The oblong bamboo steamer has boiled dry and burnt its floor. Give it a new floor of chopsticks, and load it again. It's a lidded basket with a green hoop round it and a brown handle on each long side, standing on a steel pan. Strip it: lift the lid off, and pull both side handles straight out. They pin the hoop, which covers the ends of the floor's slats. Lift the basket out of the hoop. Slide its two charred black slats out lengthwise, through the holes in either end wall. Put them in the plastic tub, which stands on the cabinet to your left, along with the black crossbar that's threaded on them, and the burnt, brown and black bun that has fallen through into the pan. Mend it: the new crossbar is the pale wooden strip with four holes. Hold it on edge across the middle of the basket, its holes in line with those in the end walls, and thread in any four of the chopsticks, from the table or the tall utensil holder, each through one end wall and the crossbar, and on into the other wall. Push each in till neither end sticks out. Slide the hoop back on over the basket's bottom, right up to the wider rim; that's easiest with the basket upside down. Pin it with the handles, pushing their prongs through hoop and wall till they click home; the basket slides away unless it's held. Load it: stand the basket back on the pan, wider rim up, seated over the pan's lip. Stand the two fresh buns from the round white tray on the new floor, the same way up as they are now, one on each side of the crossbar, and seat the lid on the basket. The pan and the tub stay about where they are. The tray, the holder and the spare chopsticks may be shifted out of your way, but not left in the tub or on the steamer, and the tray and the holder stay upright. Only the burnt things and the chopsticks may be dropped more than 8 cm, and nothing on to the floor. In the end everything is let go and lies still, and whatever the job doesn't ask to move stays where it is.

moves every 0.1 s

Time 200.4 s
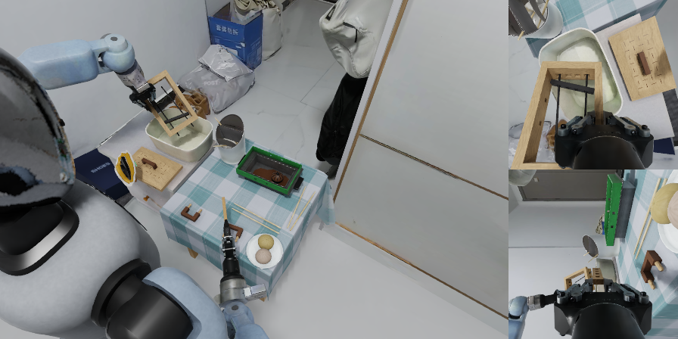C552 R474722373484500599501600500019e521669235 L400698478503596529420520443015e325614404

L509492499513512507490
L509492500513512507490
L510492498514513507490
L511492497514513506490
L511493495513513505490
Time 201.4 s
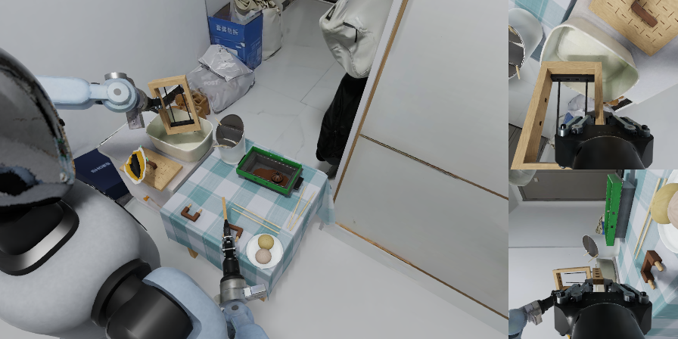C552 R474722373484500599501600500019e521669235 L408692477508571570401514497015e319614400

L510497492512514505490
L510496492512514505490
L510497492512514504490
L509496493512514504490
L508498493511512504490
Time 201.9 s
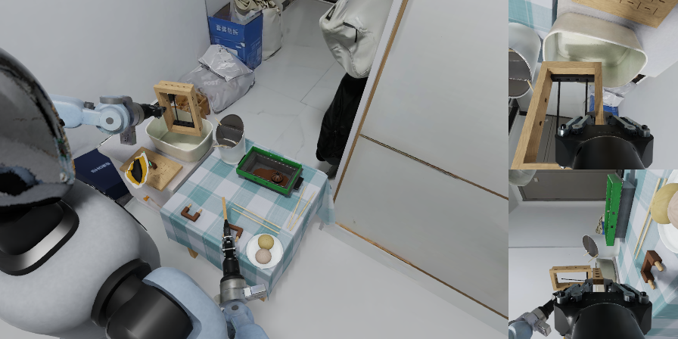C552 R474722373484500599501600500020e521669235 L412690475520556580403503523015e315616397

L507498494509510503490
L506498495507509502490e492507493
L505496496507508503490
L506496497508508503490
L507495496508509502490
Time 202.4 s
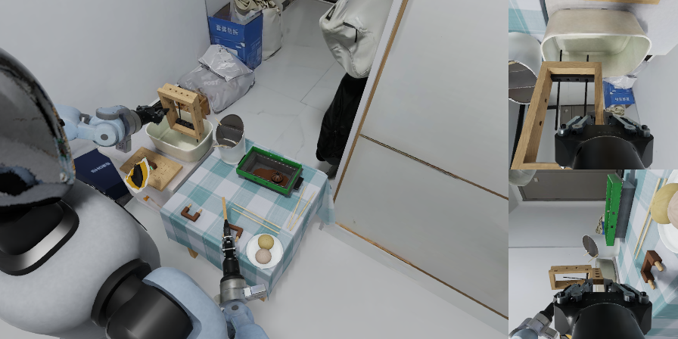C552 R474722373484500599501600500020e521669235 L416689473531545584408491539015e312618394

L503498497505505501490
L501498499
L502496500
L503496500
L503496500
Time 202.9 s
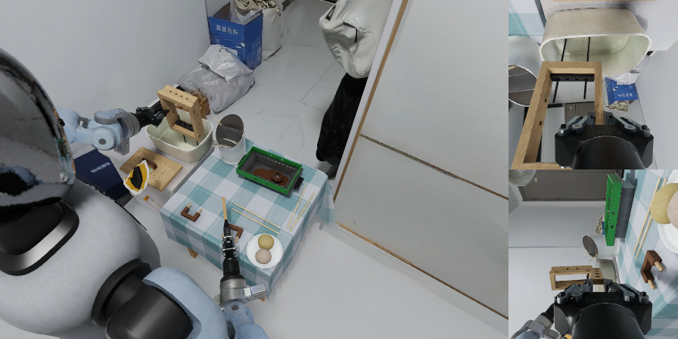C552 R474722373484500599501600500020e521669235 L416690472534542584410488542015e311619393

L502496500
L502496501
L502496501
L502496501
L502496501
L502496501
L502496501
L501496500
L501497500
L501498500
L500498501
L500498501
L500498501
L500498501
L500498501
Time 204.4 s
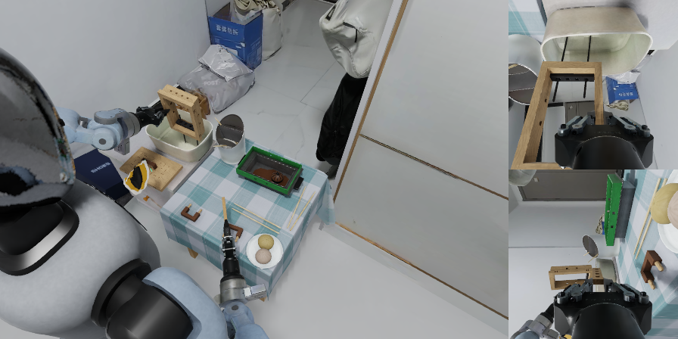C552 R474722373484500599501600500020e521669235 L417689472534542584410489543015e311618393

hold
hold
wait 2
L492490504495494498490
L484481509490488495490
L485470512490487494490
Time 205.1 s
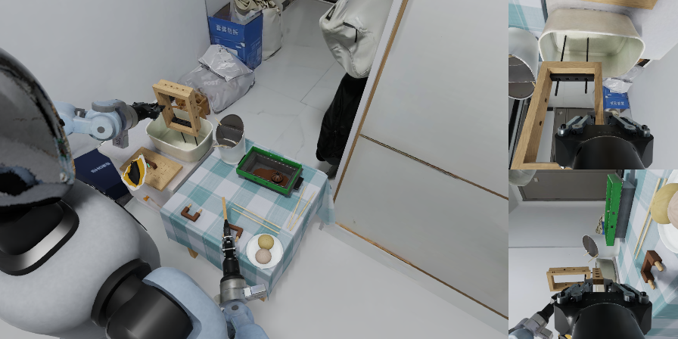C552 R474722373484500599501600500020e521669235 L412686474526550583405496532015e310618392

L485470512490487494490
L484471513491486494490
L482471514491486495490
L484473513490487495490
L485472514490486494490
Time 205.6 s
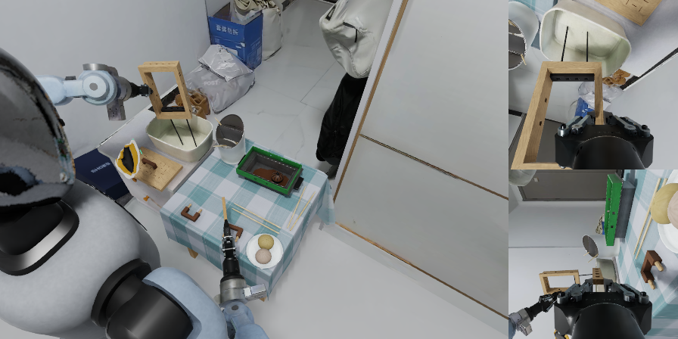C552 R474722373484500599501600500020e521669235 L403675478513563577401509509015e309615391

L491483510491485497490
L498494506491485500490
L505503501490486501490e531492526
L504504503491485502490e533492525
L505508501490484502490
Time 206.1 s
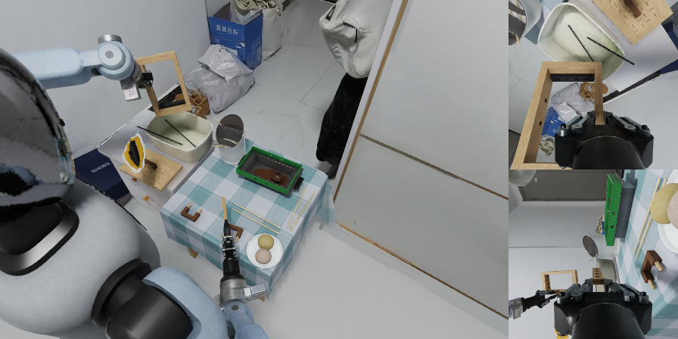C552 R474722373484500599501600500020e521669235 L402672480491577563403509476015e323609402

L504509500490484502490
L504507502490485502490
L503508501489485502490
L500513504487488499490e526480509
L496513508487491497490
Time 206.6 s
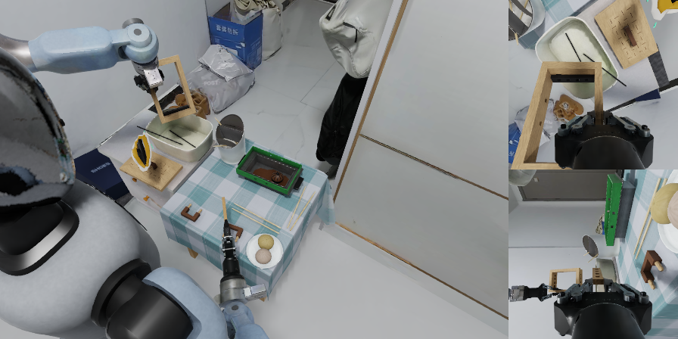C552 R474722373484500599501600500020e521669235 L404677479479589541412501453015e338603410

L492516511486495494490
L494520509484499492490
L491523507484497491490e503499501
L491523506485496490490e504497501
L488519501489492491490
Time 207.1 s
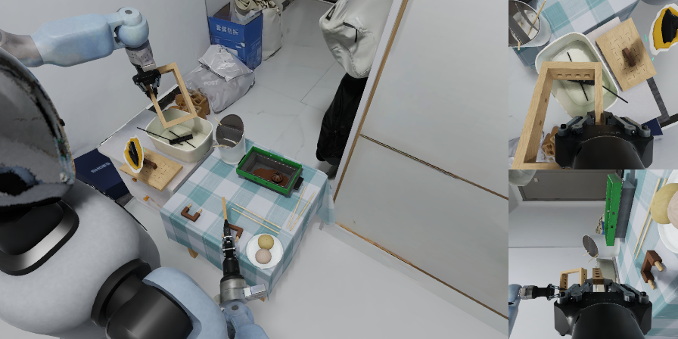C552 R474722373484500599501600500020e521669235 L402686481492598516414501450015e340603411

L489518495491488490490
L491519490491488490490
L492516492493490491490
L495513493495492493490e491499495
L496509495497496496490e497493497
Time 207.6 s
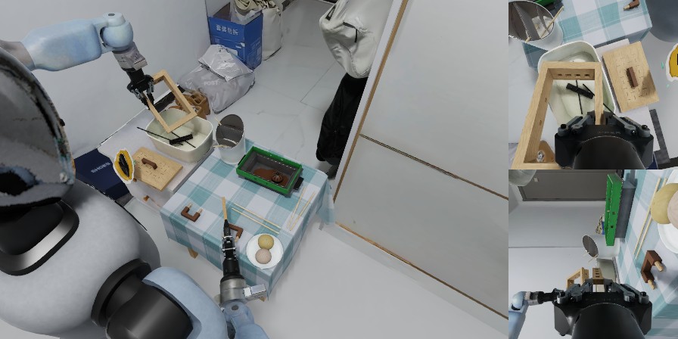C552 R474722373484500599501600500020e521669235 L399694478508600503426508433015e334607409

L495506497498497498490
L497506496497497497490
L497507495497496497490
L497508496497496497490
L498507496497497496490
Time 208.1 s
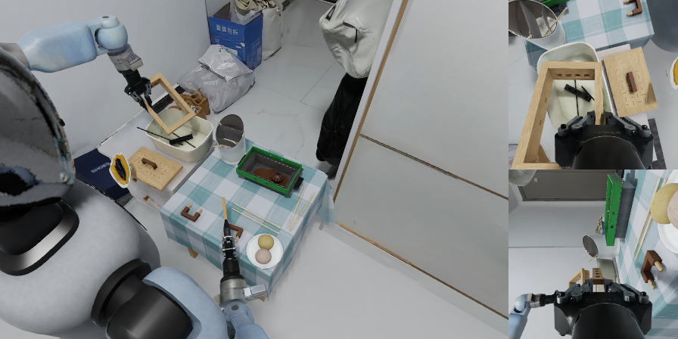C552 R474722373484500599501600500020e521669235 L397696476513599499431509428015e331607407

L498507496497497496490e497497498
L497507497498497497490e498495498
L496504499
hold
L501501498
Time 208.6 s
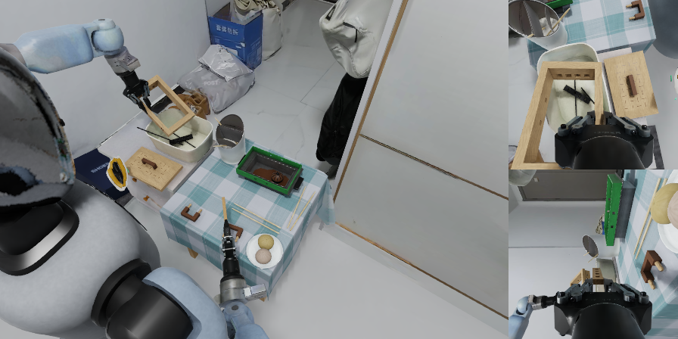C552 R474722373484500599501600500020e521669235 L396698475516599498434510426015e330606407

L501501498
hold
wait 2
L507500487497499498490
L513500474494498496490
L516500468493498495490
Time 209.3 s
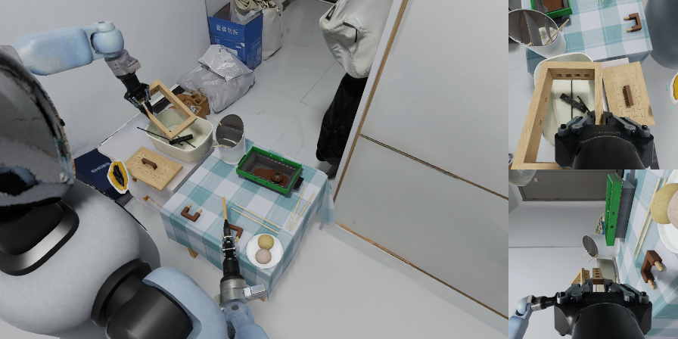C552 R474722373484500599501600500020e521669235 L400698468520598493436508424015e328606406

L516499469493498494490
L516499469494498494490
L516499468494498495490
L516499467493499495490
L517499468494499494490
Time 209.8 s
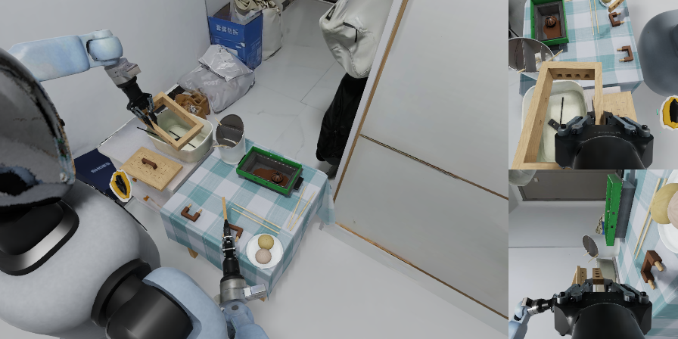C552 R474722373484500599501600500020e521669235 L408697453531594483440505420015e323608403

L516501469494498494490
L515502467493498495490
L516502468493498495490
L517502468494498495490
L518505469495499496490
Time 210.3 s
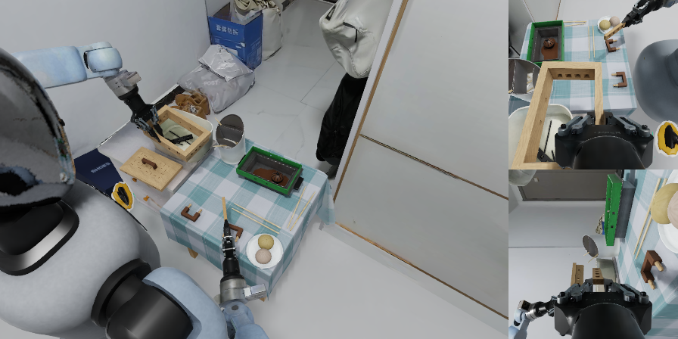C552 R474722373484500599501600500020e521669235 L417698438541588475444502417015e319611400

L520506469495499496490
L521508470496499497490
L520509471496499497490
L522510472497500498490
L523512474498500499490
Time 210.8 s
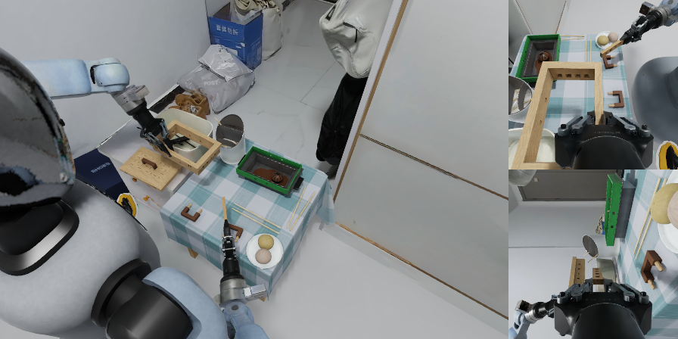C552 R474722373484500599501600500020e521669235 L428702425546584472447501415015e320613400

L524513473498501498490e507511506
L523514474e507513506
L523515475498500499490
L524515475
L517523481498500499490
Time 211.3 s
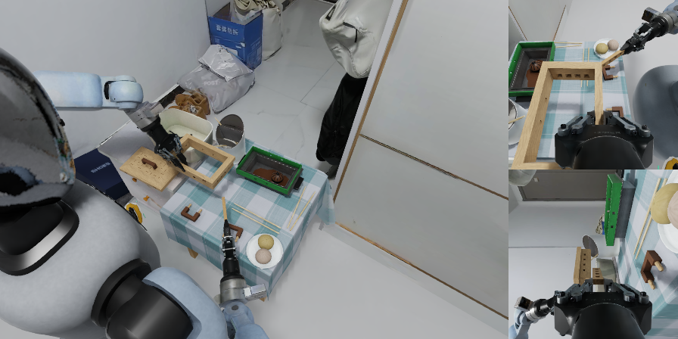C552 R474722373484500599501600500020e521669235 L440709414549582471448501415015e324617404

L511529486
L503535492
L500536496
L499537499e507519504
L499537499e507521504
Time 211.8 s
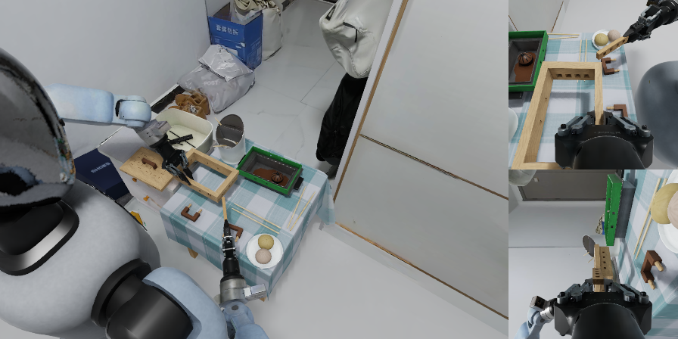C552 R474722373484500599501600500020e521669235 L441726412549582470448500415015e329623407

L500535498
L500531498
L499523498
L498519499
L498517500
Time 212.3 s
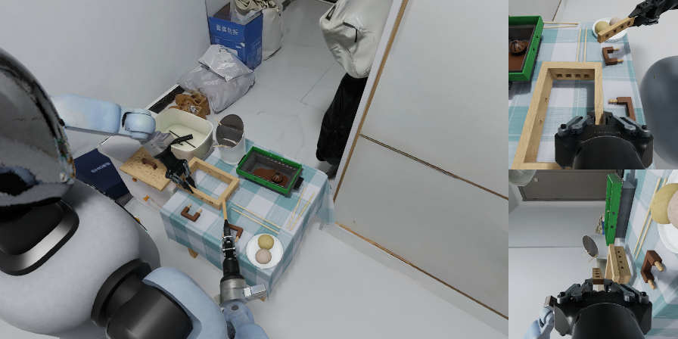C552 R474722373484500599501600500020e521669235 L442737412549582470448500415015e332628409

L498516499
L499510498
L498507499
L497506501
L497505500
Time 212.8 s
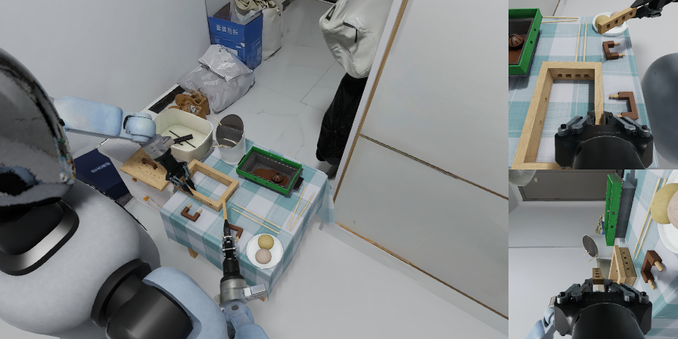C552 R474722373484500599501600500020e521669235 L441741413549582470448500415015e333630409

L496503500
L495502501
L495502501
L494502502e495504497
L493502502e494504496
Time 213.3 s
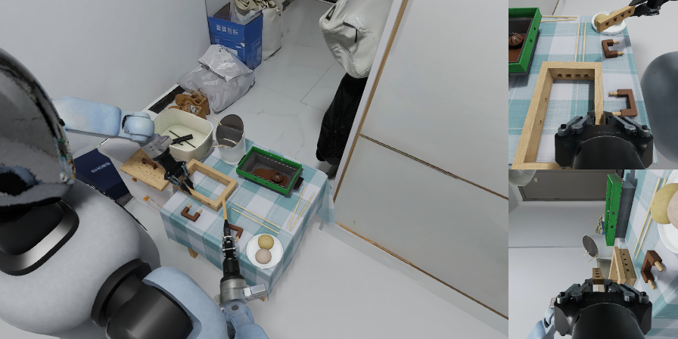C552 R474722373484500599501600500020e521669235 L439741413549582470448500415015e332630409

L495502502
L496503501
L496503501
L496503501
L496503501
L497503501
L497503501
L497503501
L497503501
L497503501
L497503501
L497503501
L497503501
L497503501
L497503501500500501536
L497503501500500501536
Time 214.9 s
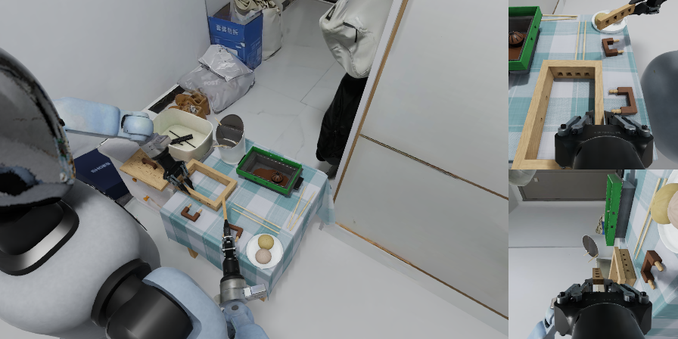C552 R474722373484500599501600500020e521669235 L438742415549582470448500415030e332631408

L499501499500500500529
L502499496500500499511
L503499495
L503499494
L503499495
L503499495
L504485495
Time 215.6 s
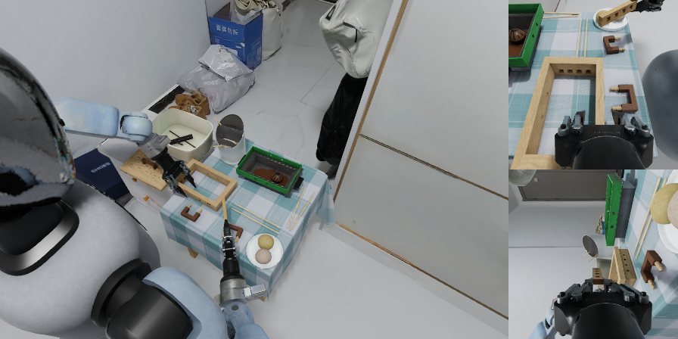C552 R474722373484500599501600500020e521669235 L437742415549582470448500414050e331630408

L505471496
L516466503499496499500
L526471506497492500500
L531478506497490500500
L535482507497488499500e511507505
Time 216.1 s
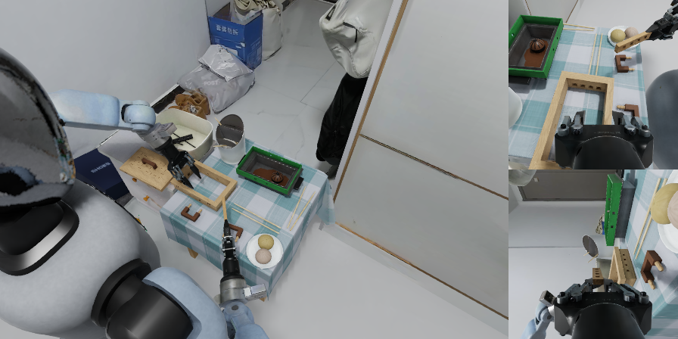C552 R474722373484500599501600500020e521669235 L446730418552582474461495408050e332628409

L535486506496488500500e513510506
L535490505496488500500
L535494508496487500500
L534497508496487500500
L535498508496487501500
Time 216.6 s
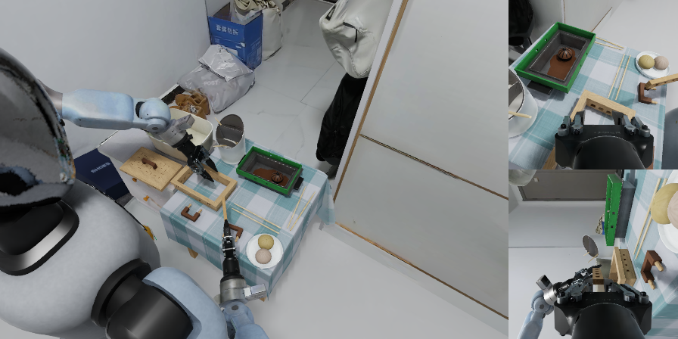C552 R474722373484500599501600500020e521669235 L462727422556581482486488402050e340633412

L535498508496487501500
L535498508496487500500
L534499508496487500500e526501508
L535499508496487500500e529498509
L534498510497487501500
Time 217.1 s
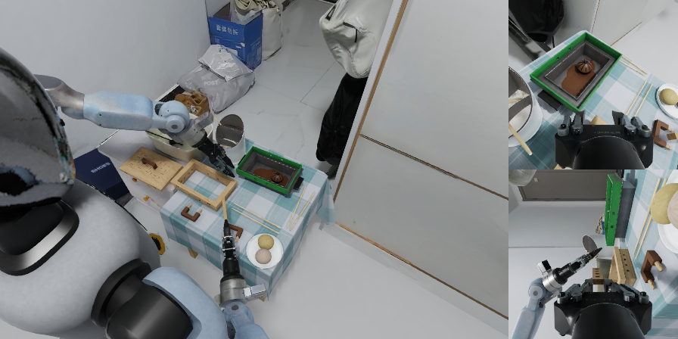C552 R474722373484500599501600500020e521669235 L478727427559580489509481402050e351636415

L534498510496487501500
L535498508495487500500
L534499508496487500500e532499505
L534499508496487501500e534495505
L521498506499493501500
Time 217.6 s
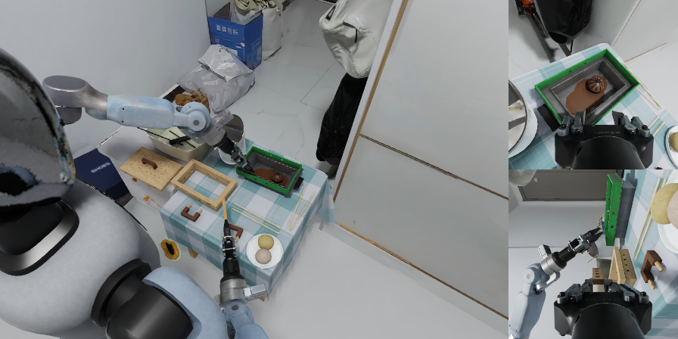C552 R474722373484500599501600500020e521669235 L494727432558581498533473410050e366638417

L519496506499494500500
L521497507497491500500e523491502
L524497503497492500500e526488503
L513498505500496501500
L511498504500497500500
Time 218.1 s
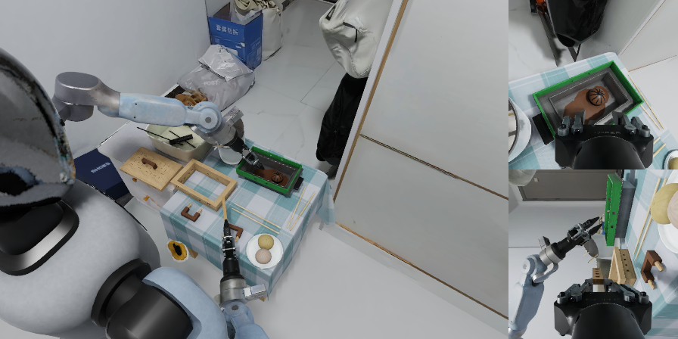C552 R474722373484500599501600500020e521669235 L503727435557582502545471415050e376635418

L512498503499496500500e515489501
L513497501499496499500e516487501
L510497504500497500500
L508498502500497500500
L509498500500498500500
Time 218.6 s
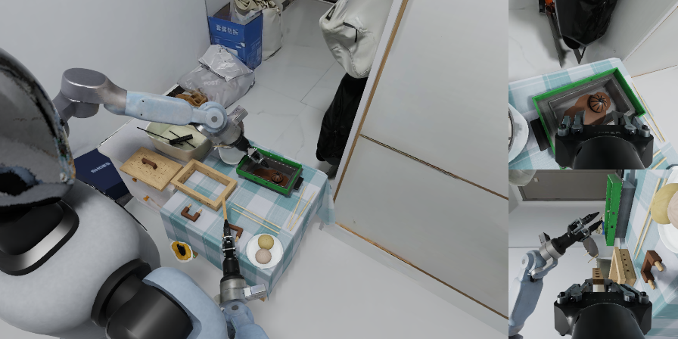C552 R474722373484500599501600500020e521669235 L506727437557582505550470419050e381633418

L509498499499498500500e513489500
L509498500499498500500e514486500
L507497503500499500500
L505497501
L503498499
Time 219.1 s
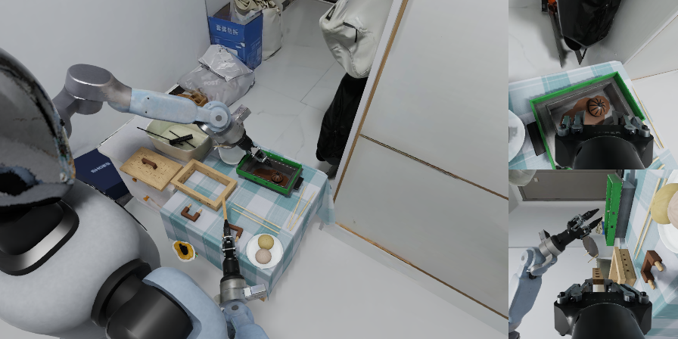C552 R474722373484500599501600500020e521669235 L509726437557582505553469421050e385630418

L503498497
L503498497
L502498497
L502498497
L503498497
L503498497
L502498497
L502498497
L503498497
L503498498
L502498498
L512505501503500502518
L521512503506500504518
L525518501506501503512
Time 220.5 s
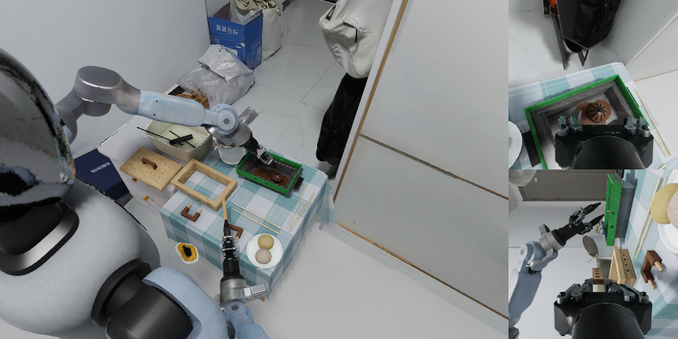C552 R474722373484500599501600500020e521669235 L513728438554583509554474420065e391630417

L521522503505500503500
L512524500503499502500
L507521496
L502517496
L503513496
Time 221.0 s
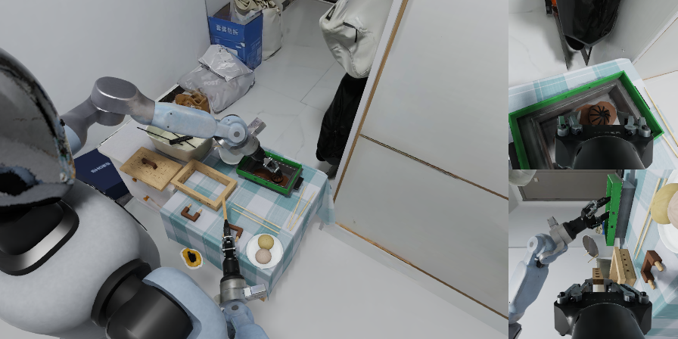C552 R474722373484500599501600500020e521669235 L518739439552584513555479419067e400636414

L504511495e508502497
L503510495e508501497
L503505497
L504503498
L503505496
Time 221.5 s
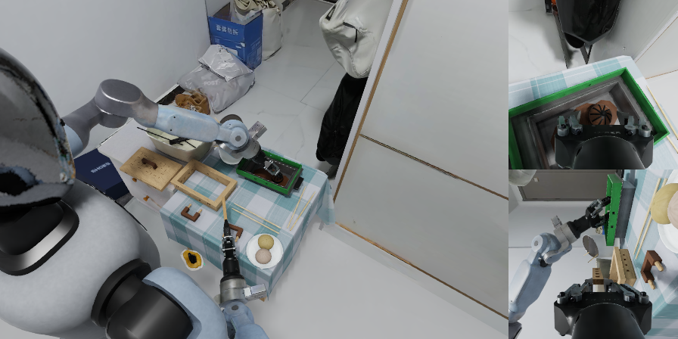C552 R474722373484500599501600500020e521669235 L519743438552584514555479419067e402637413

L502506495
L503506496
L504506496
L503504496
L502502496
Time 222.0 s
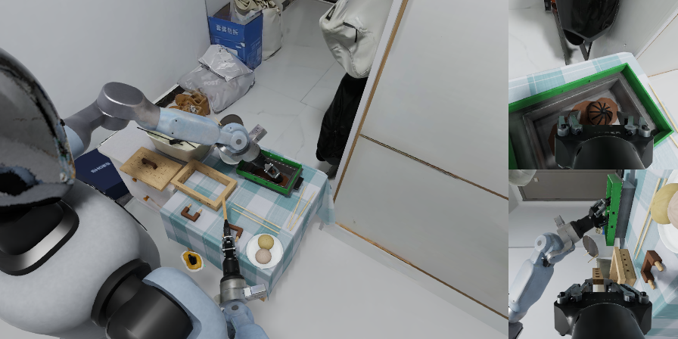C552 R474722373484500599501600500020e521669235 L519746438552584513555479419067e403639412

L502500497
L502500497
L502500497
L502500497
L502500497
L502500497
L501500498
hold
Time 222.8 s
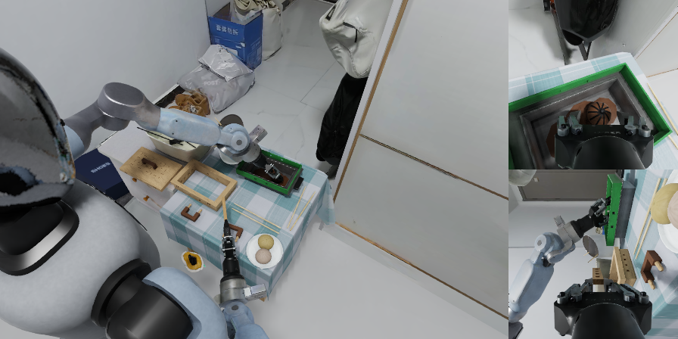C552 R474722373484500599501600500020e521669235 L520746437552584513555479419067e403639412

hold
hold
L500500500500500500460
L500500500500500500460
L500500500500500500460
L500500500500500500460
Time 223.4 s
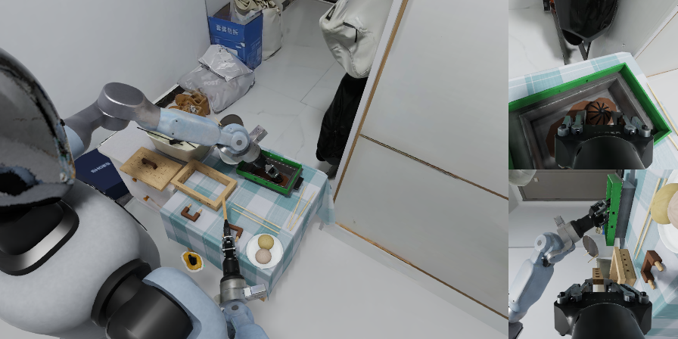C552 R474722373484500599501600500020e521669235 L520746437552584513554479419047e403639412

L500500500500500500460
L500500500500500500460
L499488502
L497477504
L498466509
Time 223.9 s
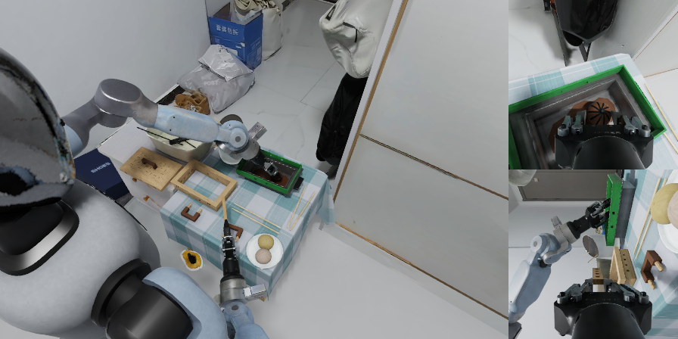C552 R474722373484500599501600500020e521669235 L519741437552585513555479419047e401636413

L499464509
L496464508500501500490
L493463508501502500490
L488465510502504500490
L485467509502507501490
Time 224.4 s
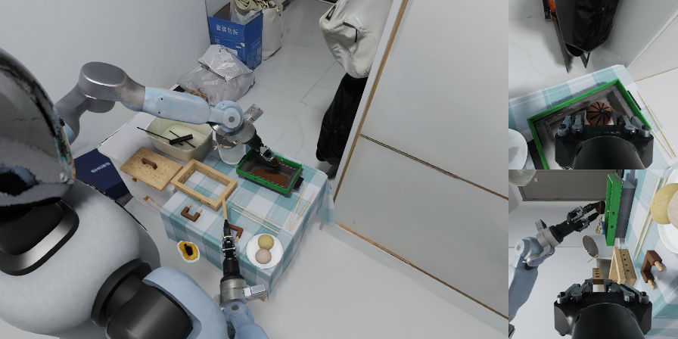C552 R474722373484500599501600500020e521669235 L514725441551585511551480416047e394625417

L481470510503507501490
L481470511504507501490
L479472510503508502490e485466502
L479472511503507502490e487462500
L475474516505507502490
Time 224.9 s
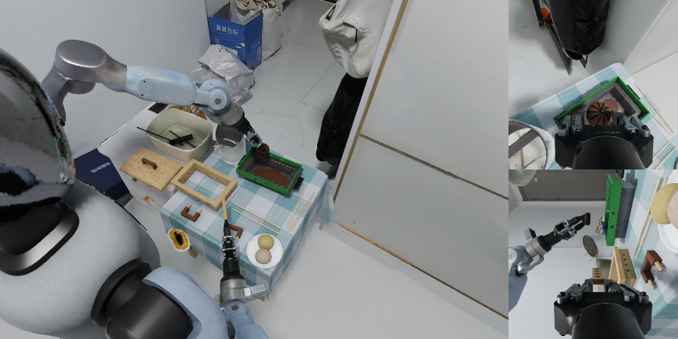C552 R474722373484500599501600500020e521669235 L504712445551586508539486409047e386612418

L473478515504509502490
L471482514503509502490
L471484516504508502490e487471496
L470489517504509502490e490471495
L468491520505510503490
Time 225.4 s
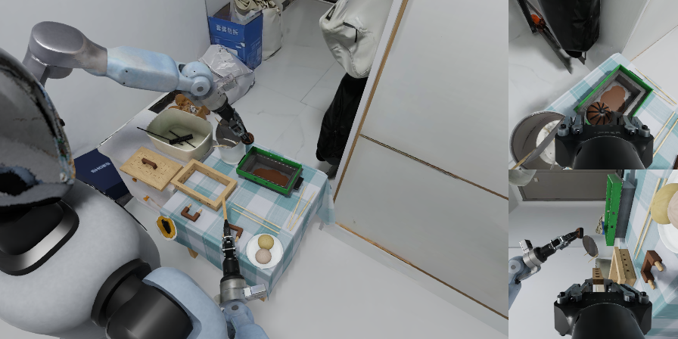C552 R474722373484500599501600500020e521669235 L489705451548587504522492403047e378600417

L468495520504508503490
L469495521504508502490
L470496520504509502490e492484496
L469497522505508502490e494484495
L468497522505508503490
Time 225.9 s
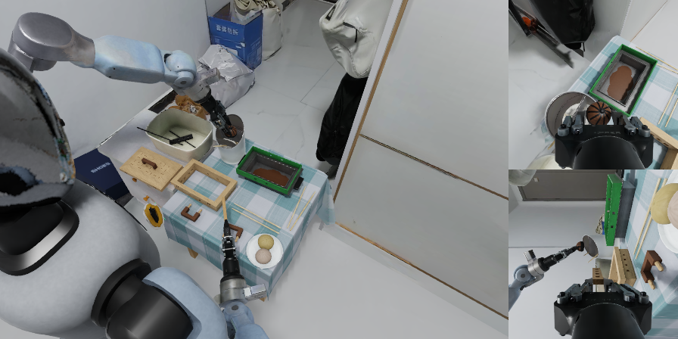C552 R474722373484500599501600500020e521669235 L473705459545589502505500400047e373595415

L468497520504508502490
L469496522504508502490
L468497521504509502490
L469498521505509502490
L469501521504508502490
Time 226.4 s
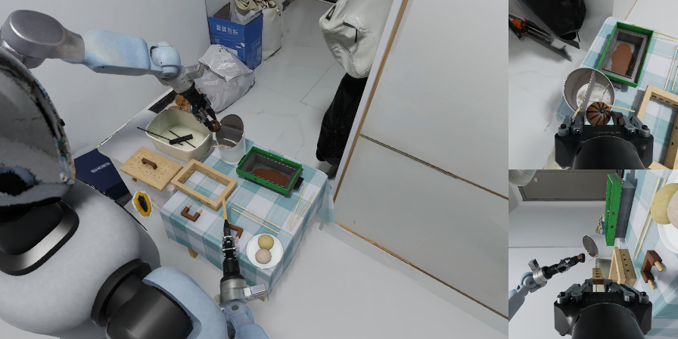C552 R474722373484500599501600500020e521669235 L457706468542591500487506401047e368593415

L471505520504508502490
L470508520504507502490e488510502
L471516516503507502490e488515503
L476518515502507501490
L478521514502506501490
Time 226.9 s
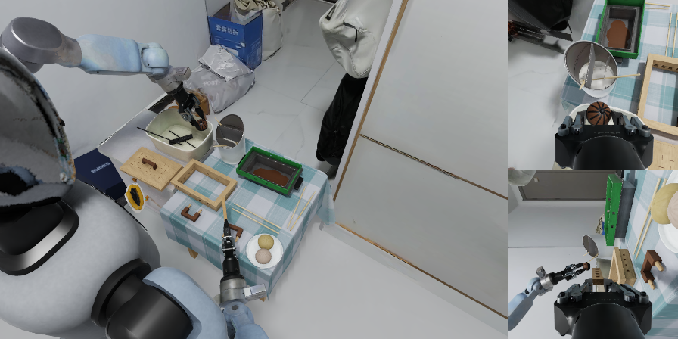C552 R474722373484500599501600500020e521669235 L444712475539592499472511405047e364598416

L476523516503505502490
L478528513503505502490
L482529511502504501490
L488529507
L493526505e500521503
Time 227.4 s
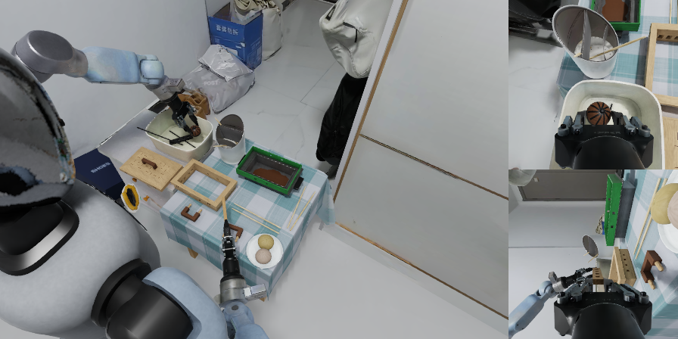C552 R474722373484500599501600500020e521669235 L435726479537593499465513407047e365606418

L497521503501501501490e500518503
L500510503
L500507503
L502508503
L501510501
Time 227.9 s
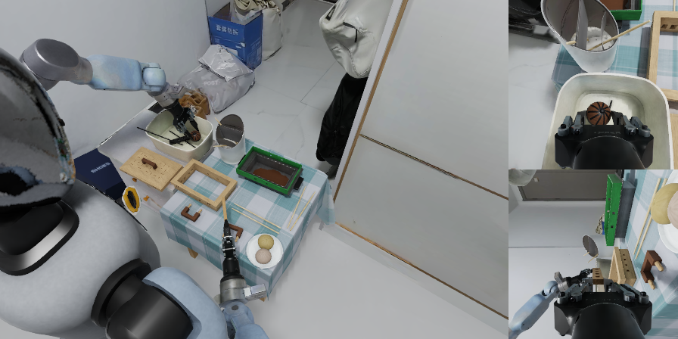C552 R474722373484500599501600500020e521669235 L435732480536593499464513408047e366611419

L501508502
L501505503
L501505502
L501505502
L501505502
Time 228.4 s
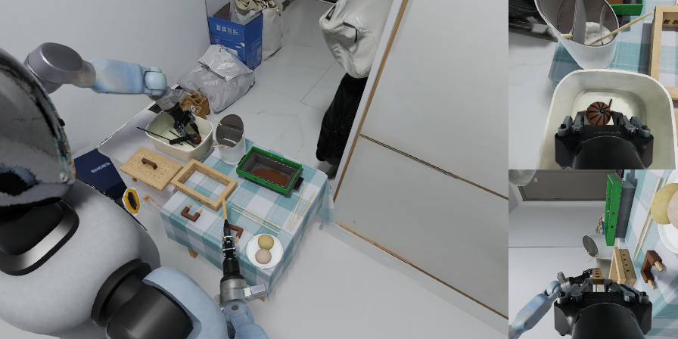C552 R474722373484500599501600500020e521669235 L435737480536593499464513408047e367614419

L501504502
L502501502
L502499502
L502498503
L501498502
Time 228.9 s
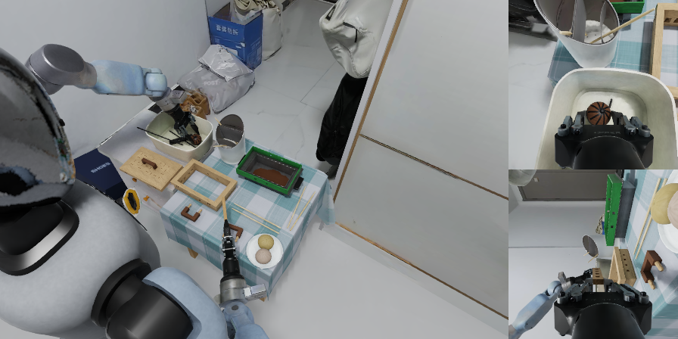C552 R474722373484500599501600500020e521669235 L435738480536593499464513408047e367615419

L501498502
L501499501
L501499501
L501498502
L501498501
L501499501
L501499501
L501498502
L501498502
L501499501500500499517
L501499501500500499517
L500499502500499500514
L500498503
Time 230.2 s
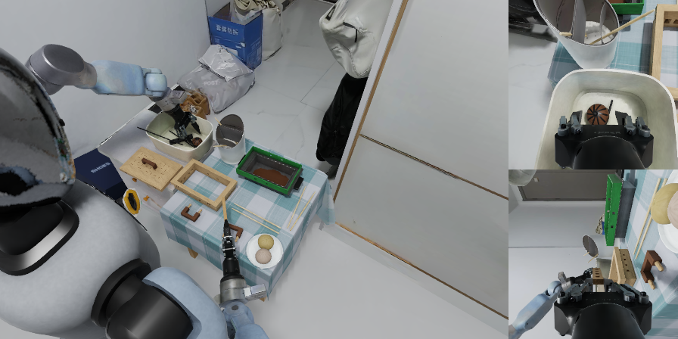C552 R474722373484500599501600500020e521669235 L435738480537593499464513408061e367615419

L500498502
L500498502
L500498502
L500484500
L499470498
